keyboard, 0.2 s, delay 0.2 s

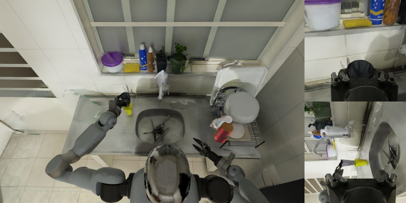R 247 1094 397, -68 17 71, 12 98 -12, 85. L -219 1051 733, 21 43 88, 97 0 -23, 70. Camera 1287, -2 84 54, 100 2 0

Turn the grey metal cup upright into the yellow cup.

L> d1 f31 x20
